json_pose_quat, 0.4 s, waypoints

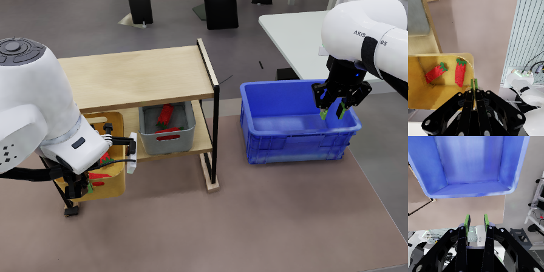R 474 -425 248, -1 0 -100, -10 -100 0, 39. L 345 168 249, 10 1 -99, -99 -1 -10, 3. Camera -69 -11 806, 68 -11 -73, -16 -99 0
{"right": {"position": [0.474, -0.425, 0.248], "rotation": [0.001, -0.999, 0.050, 0.003], "gripper": 0.039}, "left": {"position": [0.345, 0.168, 0.249], "rotation": [0.039, -0.709, 0.704, -0.033], "gripper": 0.003}}

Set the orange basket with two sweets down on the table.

{"right": {"position": [0.474, -0.426, 0.247], "gripper": 0.038}, "left": {"position": [0.290, 0.146, 0.253], "rotation": [0.033, -0.660, 0.750, -0.034], "gripper": 0.000}}
